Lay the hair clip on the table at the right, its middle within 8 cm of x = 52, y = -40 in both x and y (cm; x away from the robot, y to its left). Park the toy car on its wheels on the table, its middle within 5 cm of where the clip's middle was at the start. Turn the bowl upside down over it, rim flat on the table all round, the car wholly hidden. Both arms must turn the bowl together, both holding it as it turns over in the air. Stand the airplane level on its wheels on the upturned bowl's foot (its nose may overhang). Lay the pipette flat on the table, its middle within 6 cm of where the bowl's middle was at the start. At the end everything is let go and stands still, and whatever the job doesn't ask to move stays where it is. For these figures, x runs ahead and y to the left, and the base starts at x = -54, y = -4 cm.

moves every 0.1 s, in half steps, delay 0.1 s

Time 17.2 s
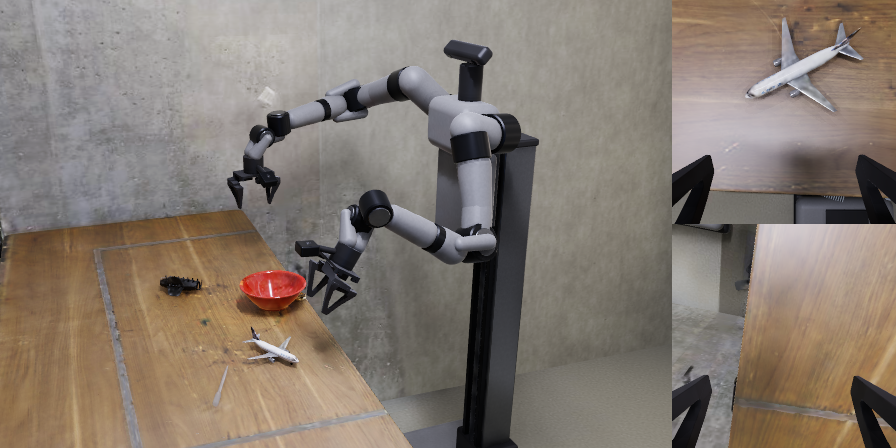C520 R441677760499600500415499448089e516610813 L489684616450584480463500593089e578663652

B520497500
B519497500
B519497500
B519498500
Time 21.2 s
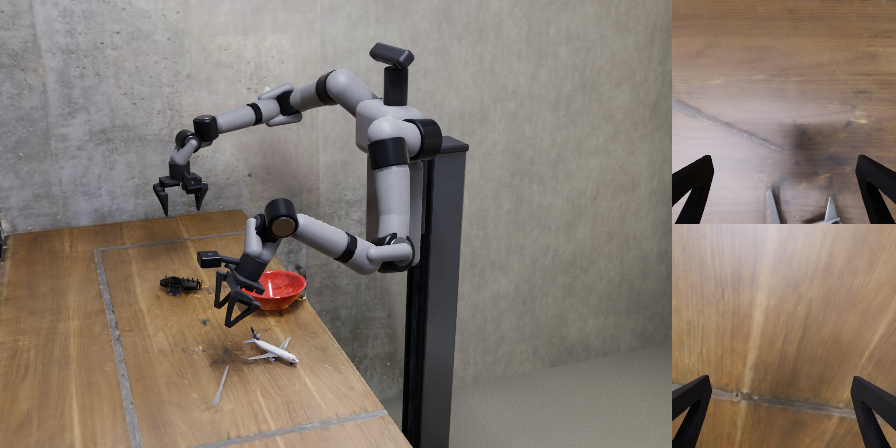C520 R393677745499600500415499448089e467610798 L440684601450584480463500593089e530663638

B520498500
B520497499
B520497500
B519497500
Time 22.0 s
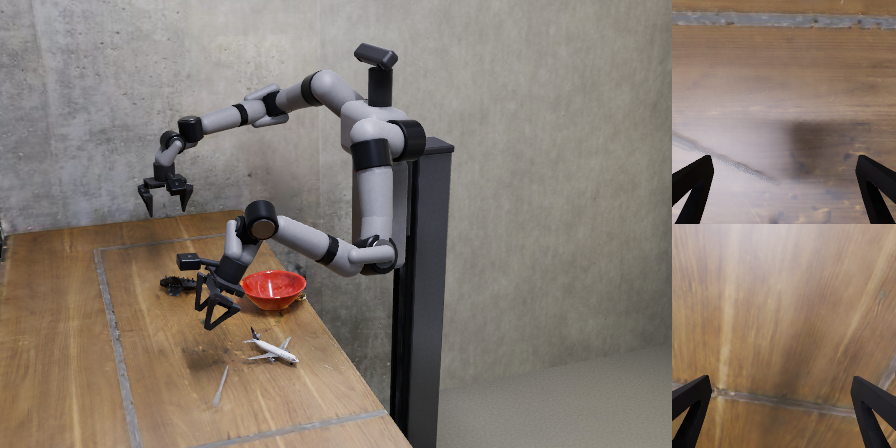C520 R383677742499600500415499448089e457610795 L431684598450584480463500593089e520663635

B519497500
B519498500
B519498500
B519498500
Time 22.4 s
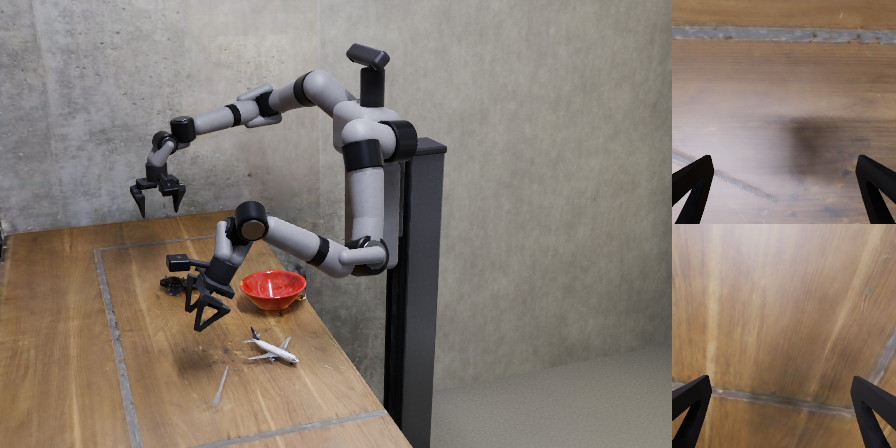C520 R378677740499600500415499448089e453610794 L426684597450584480463500593089e515663633

B519497500
B514497500
B509498500
B505498500
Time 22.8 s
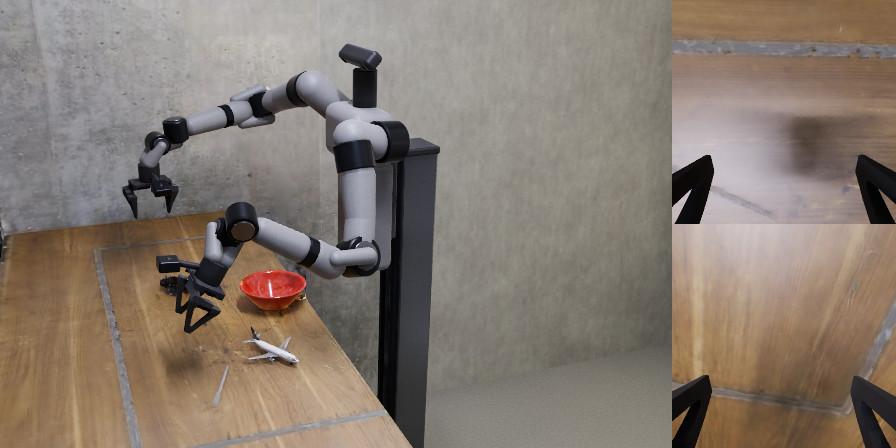C520 R374677739499600500415499448089e449610792 L422684596450584480463500593089e512663632

hold
hold
hold
hold
R505504487500494500500 L496500509504510500460
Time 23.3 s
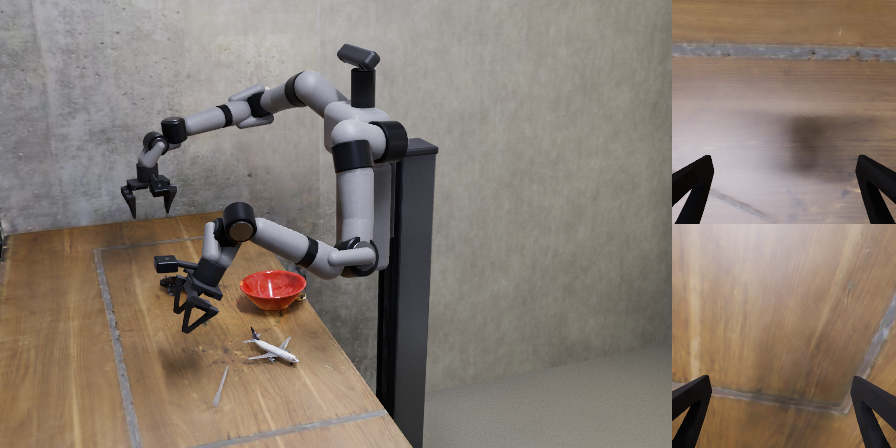C520 R374677739499600500415499448089e448610792 L421684596450584480463500593089e511662631

R512508475500488500500 L491500518507520498460
R518514464500482500500 L496504526510528497460
R523516453497476501500 L501502524512530496480e523454451
R525518447497474501500 L518506526517528489495e526450450
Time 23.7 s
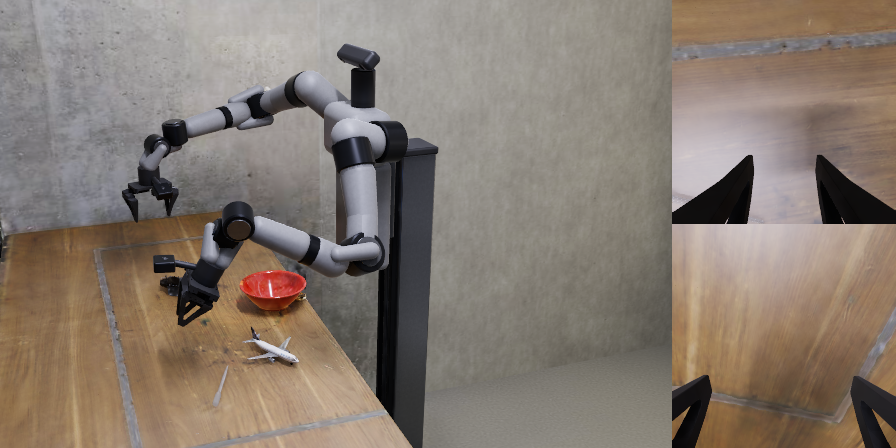C520 R376678735499600500419499441089e448611791 L420685601449586494478494597036e514658626

R529522447499474502500e491502486 L527508524520526488500
R533524444500474500500e490502481 L539506526523522485500
R528518444500474500500 L549506528524516482500
R515502446499476504500 L549504545523514479500
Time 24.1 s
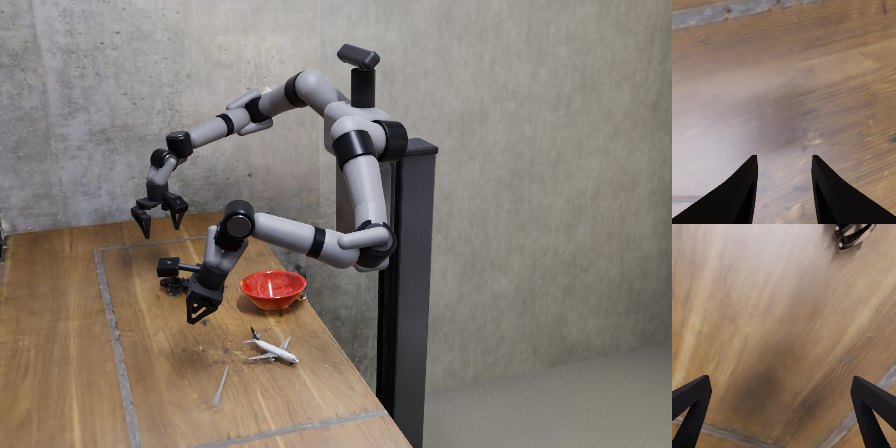C520 R384686724501600499433500426089e446614789 L427687609459589518495478597034e519648617

R520506450499476502500 L545502556523512479500e507462477
R516506465500482500500 L531500536515506484500
R519508467500484500500 L529496524510502487500
R518508466502484501500e490496481 L538496541511504483500
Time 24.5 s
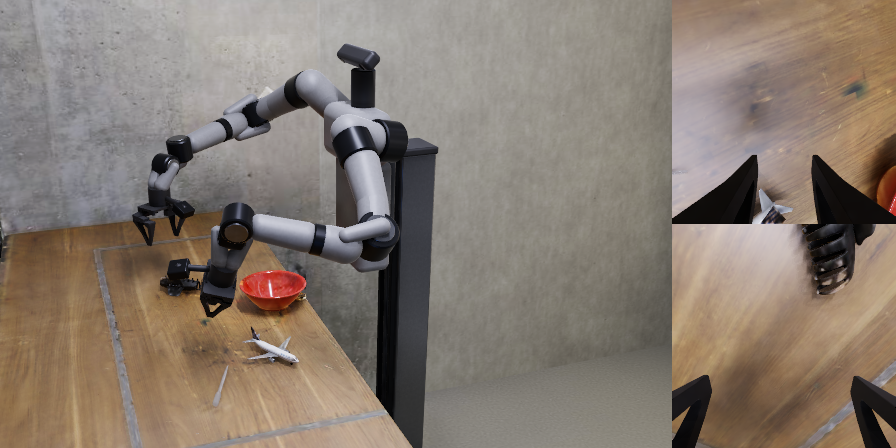C520 R386686716500600498442498418089e444616785 L434688619471590533497465594034e521642614

R522510466502482501500e490494481 L541500548514508482500e508456480
R515504461499482502500 L542500540512504481500e514426471
R510502463501484503500 L544494536512502481500
R514504465501484503500 L543492532509502482500
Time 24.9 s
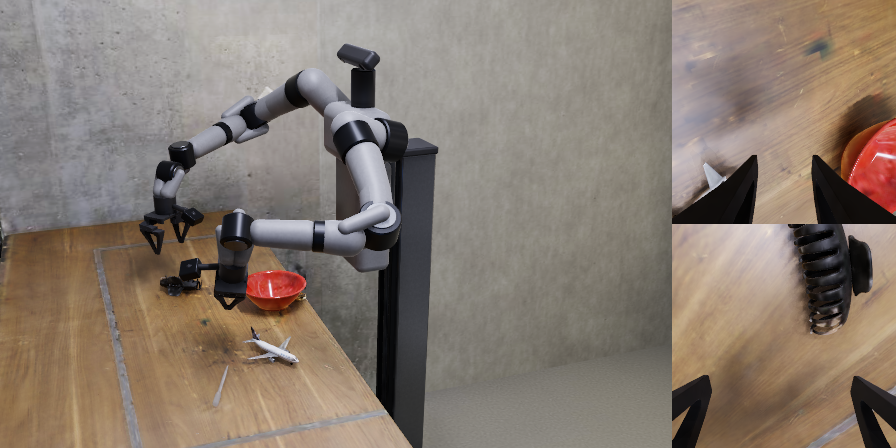C520 R391689709500600499453499412089e443617782 L444689633486588545497454589034e522633610

R519506462499482502500 L543498534509500482500e504424484
R521510468502482501500 L547500540510500480500e500426489
R519508467502482501500e490496477 L540494535509498482500
R512506479503488499500e492490482 L518490515504498491500
